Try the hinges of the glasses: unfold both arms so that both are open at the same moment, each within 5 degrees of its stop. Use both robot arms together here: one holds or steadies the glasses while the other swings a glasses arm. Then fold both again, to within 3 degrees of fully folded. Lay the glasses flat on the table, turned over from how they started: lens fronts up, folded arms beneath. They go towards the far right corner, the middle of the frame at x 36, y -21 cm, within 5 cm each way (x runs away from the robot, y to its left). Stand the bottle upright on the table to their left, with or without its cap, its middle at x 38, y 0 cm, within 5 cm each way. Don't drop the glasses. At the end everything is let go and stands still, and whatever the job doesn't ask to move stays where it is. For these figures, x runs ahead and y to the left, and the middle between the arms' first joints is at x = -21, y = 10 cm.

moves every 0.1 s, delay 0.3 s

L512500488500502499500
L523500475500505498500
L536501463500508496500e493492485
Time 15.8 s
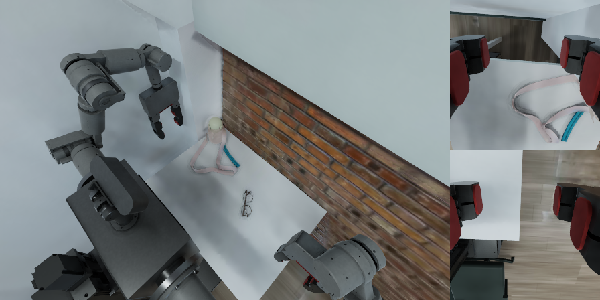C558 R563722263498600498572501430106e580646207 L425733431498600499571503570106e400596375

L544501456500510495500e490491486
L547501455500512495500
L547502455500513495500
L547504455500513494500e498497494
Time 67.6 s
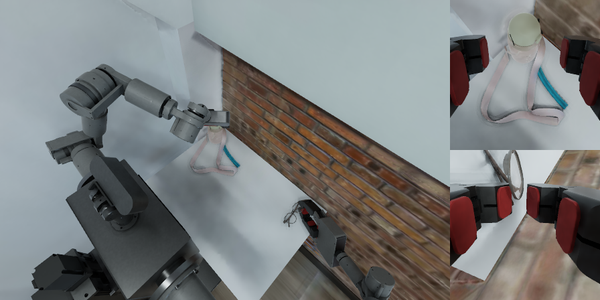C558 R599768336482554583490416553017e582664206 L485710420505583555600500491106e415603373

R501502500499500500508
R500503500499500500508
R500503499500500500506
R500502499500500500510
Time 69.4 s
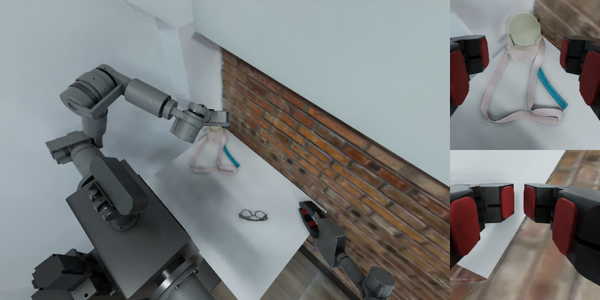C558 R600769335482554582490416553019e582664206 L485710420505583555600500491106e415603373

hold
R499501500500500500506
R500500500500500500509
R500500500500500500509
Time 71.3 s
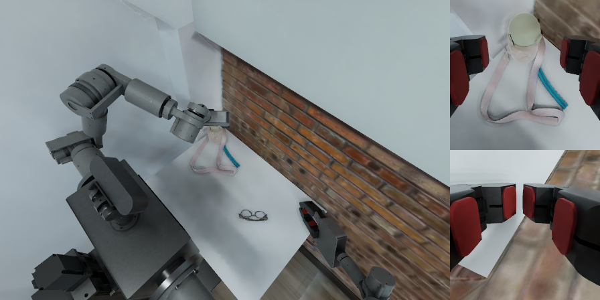C558 R600769335483554582490416553015e582664206 L485710420505583555600500491106e415603373

hold
hold
R489491498500493501500
R477482496500486501500
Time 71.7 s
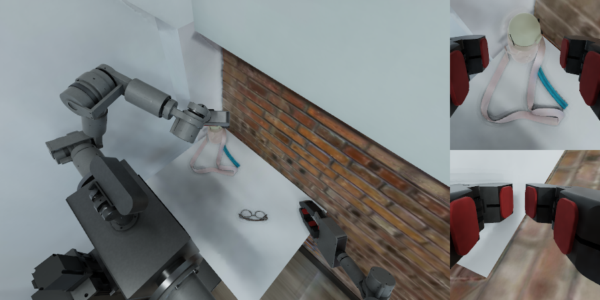C558 R600769335483554582490416553022e582664206 L485710420505583555600500491106e415603373

R465474494498479500500
R458469492496474500500
R455472491495473497500
R454476489494474495500
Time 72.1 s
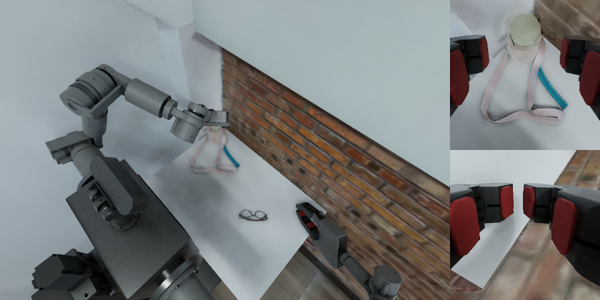C558 R593766332470556578482417553021e582663211 L485710420505583555600500491106e415603373

R458484487492476492540
R460489487491476489540
R463493486491477486540
R463496485491479484540
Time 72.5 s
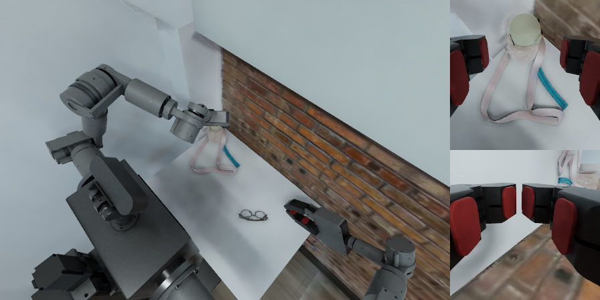C558 R575754329447563557459422548030e581657228 L485710420505583555600500491106e415603373

R466499485492481481528e484452505
R467500486493482479518
R468501486493483477505
R471502487494485475500
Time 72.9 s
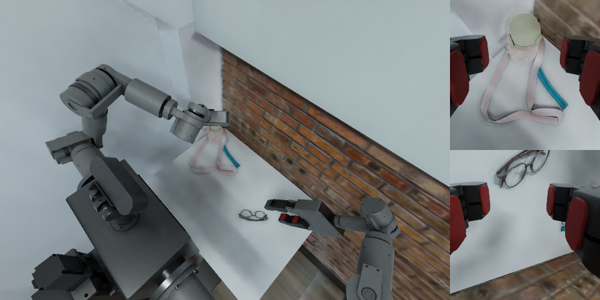C558 R558752322448580529429440538097e575641237 L485710420505583555600500491106e415603373

R472502488497486473500
R473502488498487472500
R478501492499490477500
R483502493500492481500
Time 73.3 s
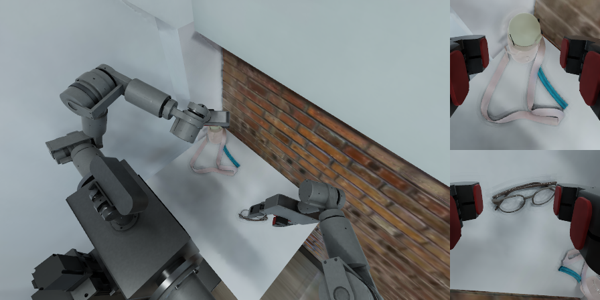C558 R544753316475596511406473523106e561619242 L485710420505583555600500491106e415603373

R492501496500496490500
R499500500500498497500e496499501
hold
hold
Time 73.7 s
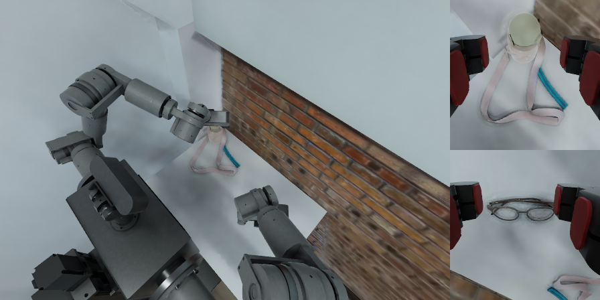C558 R535754312504600508401504510106e536602248 L485710420505583555600500491106e415603373

hold
hold
hold
hold
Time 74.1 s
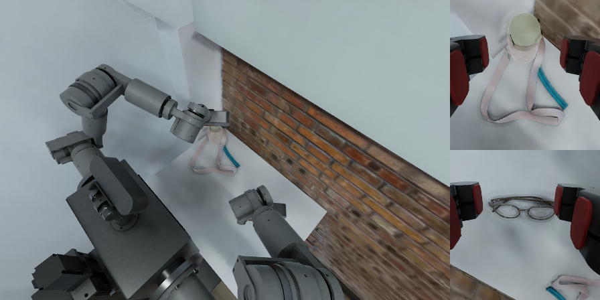C558 R536754313507599508401506509106e535602249 L485710420505583555600500491106e415603373

R496512494499499501460
R493524488498498502460
R496528491499499501496
R499529495
R499521500500500500505e508512512
R500514502e512512508
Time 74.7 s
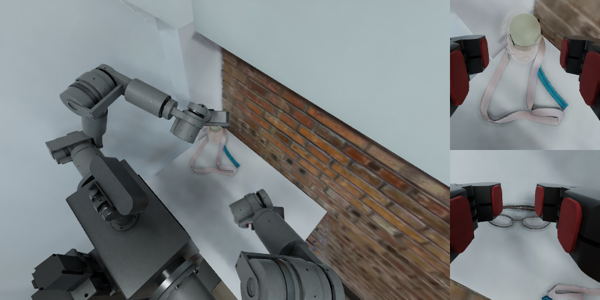C558 R534760310504600507400504508059e536603251 L485710420505583555600500491106e415603373

R501507506500500500508
R501501509500500500507
R500500513500504500500
R498500516500508501500
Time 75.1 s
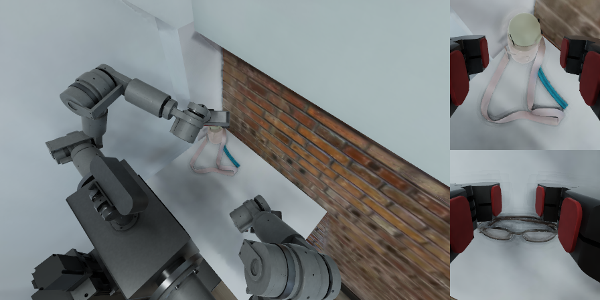C558 R534768309505600506400504508061e538607256 L485710420505583555600500491106e415603373

R495500520501519502512e503511512
R494500524501528502500e500512514
R497500527501533502500
R500501529501535502508
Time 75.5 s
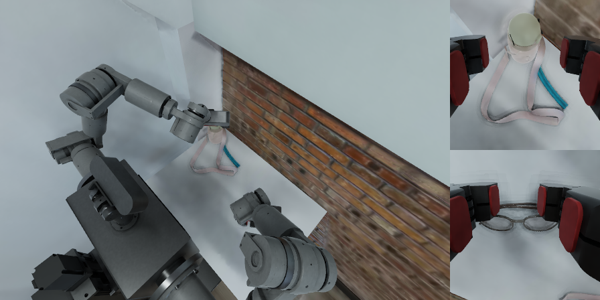C558 R534768316504600506402503518063e538610259 L485710420505583555600500491106e415603373

R504501529501536502507
R508501527502536502500e506520514
R512501526502536503500e513522511
R517500526501536503510
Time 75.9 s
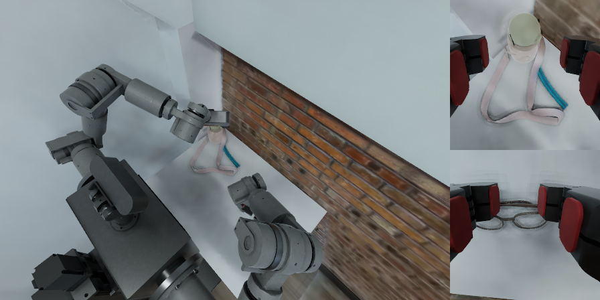C558 R533768328504600507423499563060e536616267 L485710420505583555600500491106e415603373

R520501521501537502500
R522501519501537502500
R524501516502536503506e515522506
R527501513502536503509e519522503
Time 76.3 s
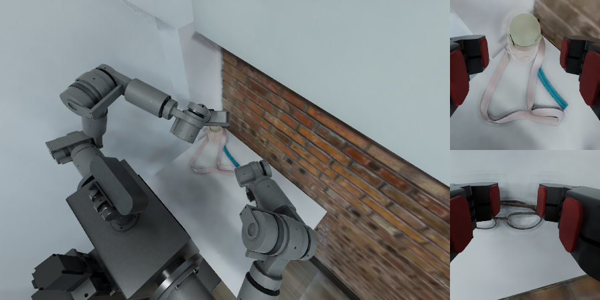C558 R540768340504600507468494595056e538624272 L485710420505583555600500491106e415603373

R530500506501531502500
R529501501501527501500
R527500496500514501507
R525500490500503501505e521508490
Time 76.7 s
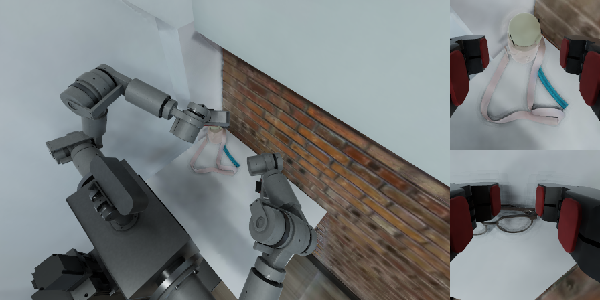C558 R550768346504600507521492597053e542631275 L485710420505583555600500491106e415603373

R525500489e522506487
R528500489
R527500489500500499511
R526500489
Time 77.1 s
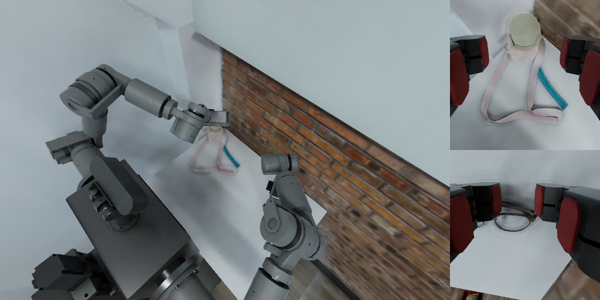C558 R562768344504600507539492592050e547634273 L485710420505583555600500491106e415603373

R526500490
R525501489500500501507e515509490
R521500491500500500508e513508492
R517500493
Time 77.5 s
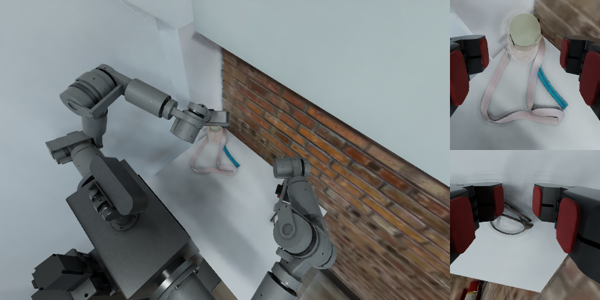C558 R572768339504600507538492592052e553635269 L485710420505583555600500491106e415603373

R510500496
R507500497500500500510
R501499500
R495497502
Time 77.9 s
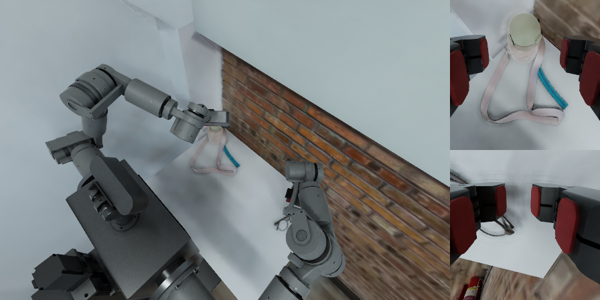C558 R581768335505600507538492592054e558637266 L485710420505583555600500491106e415603373

R494485502500500500507
R494474502500500500509
R496467502500500500540
R499462500500500500540
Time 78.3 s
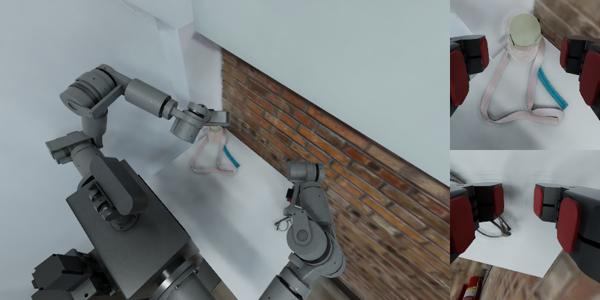C558 R581768335505600507538492592058e557636265 L485710420505583555600500491106e415603373

R501466499500500500516
R502471499500500500512
R501485500
R500496500
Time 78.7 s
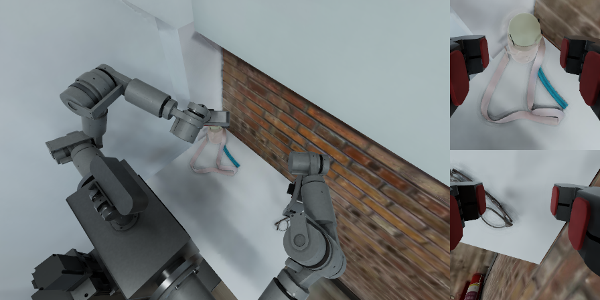C558 R580753335505600507539492592103e555631264 L485710420505583555600500491106e415603373

hold
hold
R492501491501503501460
R485502482502506501460
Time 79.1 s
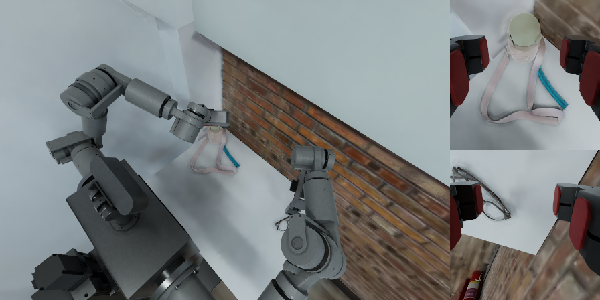C558 R581747336505600507539491592106e554628263 L485710420505583555600500491106e415603373

R477506473501511502467
R475507468501516502475
R472512466500521502520
R472514466499524502500
R471517466498528502500
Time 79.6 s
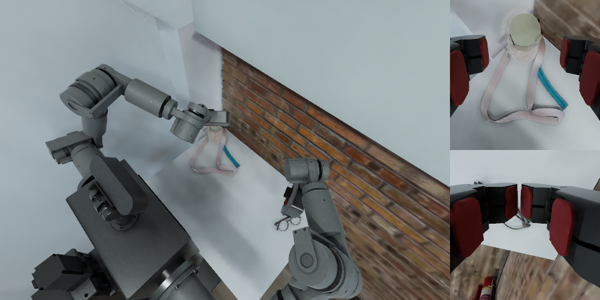C558 R572750327503600507550492586026e555621255 L485710420505583555600500491106e415603373

R471518467498532501513
R476519472498529500510
R481518478499525499500
R490523488500513499500e461487523
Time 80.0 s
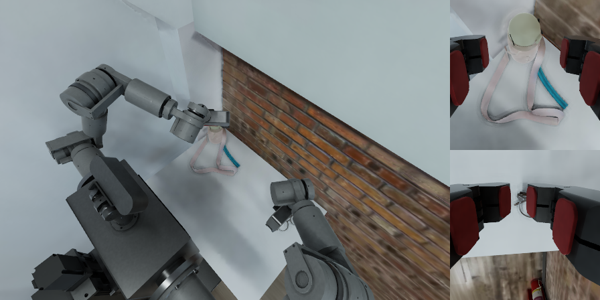C558 R559757311503600504580495560034e551612249 L485710420505583555600500491106e415603373

R498526498500503500510
R503522501
R506515502e492506515
R510507505500500500506e490503513
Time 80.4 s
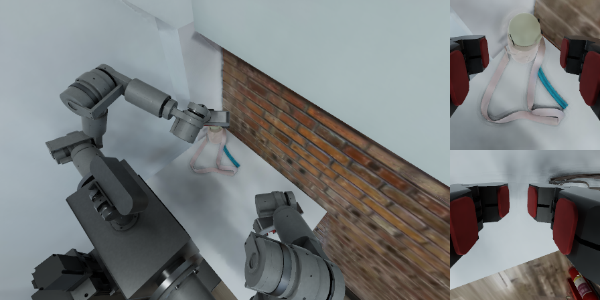C558 R552765304504600502593496535036e538606254 L485710420505583555600500491106e415603373

R514502506500500500515
R515500508
R517500507
R518500507500500500509e504506505
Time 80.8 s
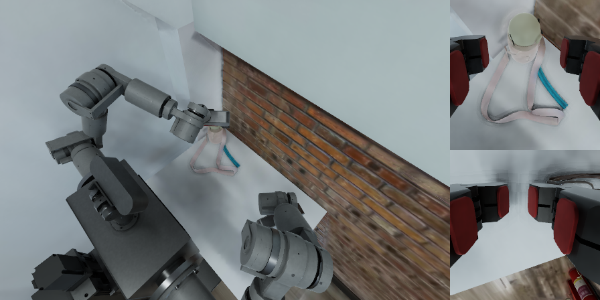C558 R556771305504600502593496536036e537609259 L485710420505583555600500491106e415603373

R519501507500500500514e503506506
R519501508
R518500507
R517500507500500500512
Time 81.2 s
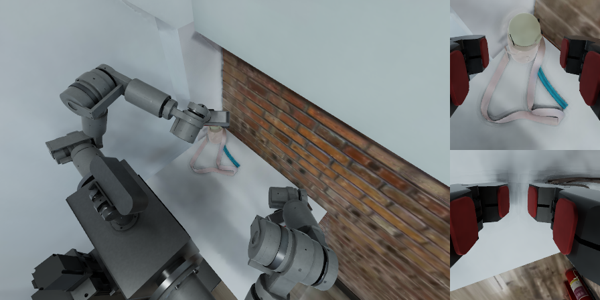C558 R564771309504600502593495536035e541612260 L485710420505583555600500491106e415603373

R515501505500500500509
R511500504
R507500503
R501499500500500500513
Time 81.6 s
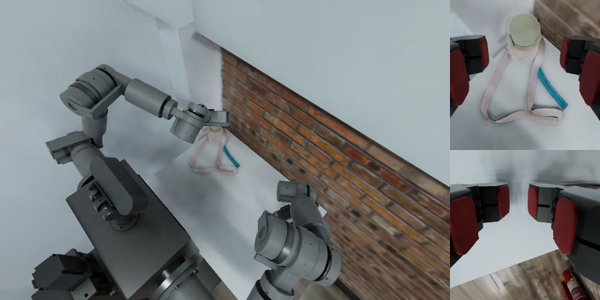C558 R571771312504600502593496536034e544616262 L485710420505583555600500491106e415603373

R497498498500500500507
R495487498
R494477498500500500506
R502468500500500499511
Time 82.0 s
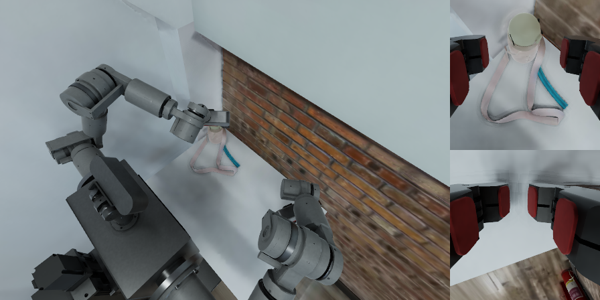C558 R573771313504600502593496536032e546617262 L485710420505583555600500491106e415603373

R507462503
R521463509500500500540
R532464514500500500540
R535475513500501500540
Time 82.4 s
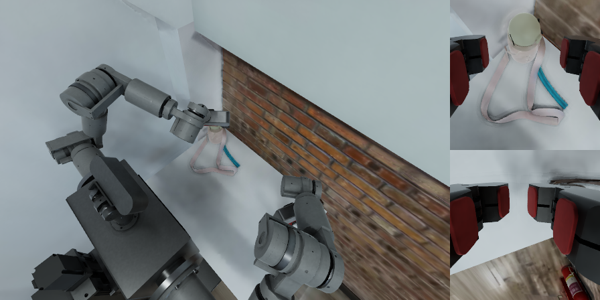C558 R572761311504600501593496536029e544613259 L485710420505583555600500491106e415603373

R533485512500501501540
R523492509500500501514
R513497504499500500513
R506500501
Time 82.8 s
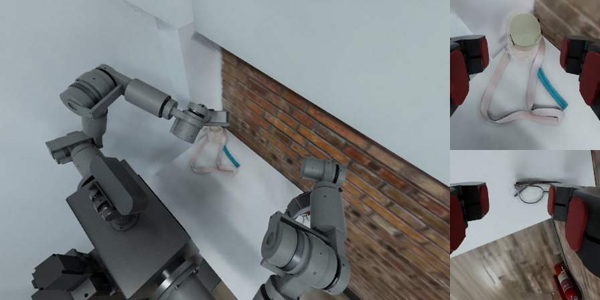C558 R586747319505600503593495535098e547616259 L485710420505583555600500491106e415603373

Re505503498
Re504501496
hold
hold
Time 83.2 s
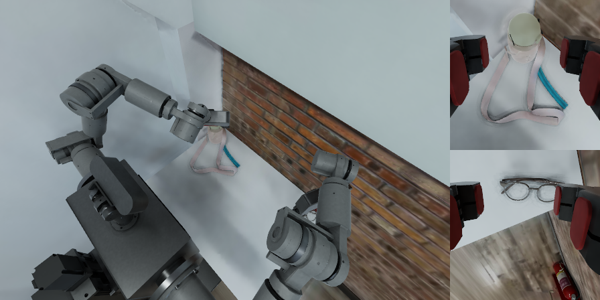C558 R591745320505600502593495535106e550621262 L485710420505583555600500491106e415603373

hold
hold
hold
hold
